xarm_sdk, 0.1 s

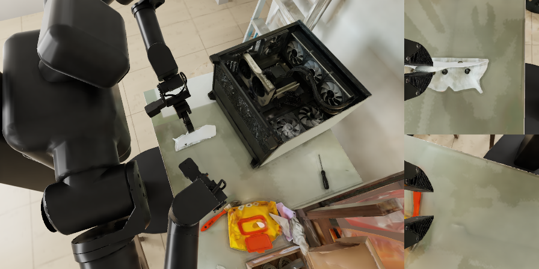R 203 -250 101, 0 0 -100, 94 34 0, 35. L 233 63 63, 12 -39 -91, -10 91 -40, 9. Camera 154 -323 952, 12 36 -92, 94 -33 0
right.set_servo_cartesian([203.2, -250.0, 101.3, 179.8, 0.0, 109.7])
right.set_gripper_position(285)
left.set_servo_cartesian([233.2, 63.2, 62.7, -156.1, 4.1, -172.2])
left.set_gripper_position(70)

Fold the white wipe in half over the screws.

right.set_servo_cartesian([203.0, -250.0, 101.1, 179.8, 0.1, 109.7])
right.set_gripper_position(287)
left.set_servo_cartesian([231.0, 79.5, 44.3, -151.8, 2.6, -171.0])
left.set_gripper_position(0)
